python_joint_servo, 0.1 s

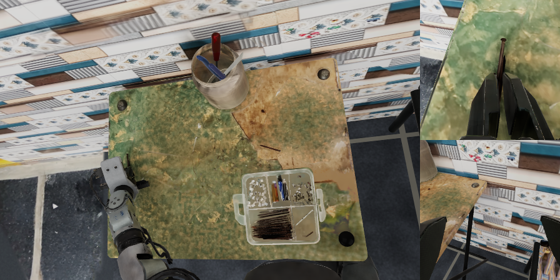R joints -8 -21 -57 -34 7 53 79, 243 -274 192, 87 40 -28, 40 -92 -5, 82. L joints -33 61 -12 53 -49 20 -14, 313 444 15, 68 27 -68, 26 -96 -12, 6. Camera 147 -5 870, 25 24 -94, -2 -97 -25
right.servo_j([-0.148, -0.372, -1.004, -0.589, 0.116, 0.924, 1.376])
right.gripper.move(0.082)
left.servo_j([-0.579, 1.060, -0.213, 0.919, -0.864, 0.351, -0.249])
left.gripper.move(0.006)

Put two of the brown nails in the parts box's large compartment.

left.servo_j([-0.395, 1.270, -0.151, 0.589, -0.960, 0.443, -0.308])
left.gripper.move(0.000)
